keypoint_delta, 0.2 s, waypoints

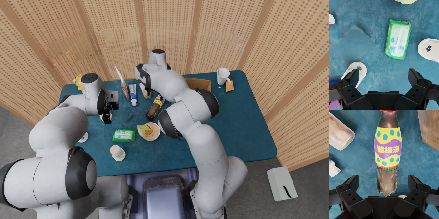R -80 998 674, -11 97 -23, 90 -1 -44, 85. L -327 917 496, -1 100 -1, 11 0 -99, 85. Camera 1120, -1 86 50, 100 2 0

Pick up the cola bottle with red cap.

R500500497496501503504501499 L503498496499500507502499498
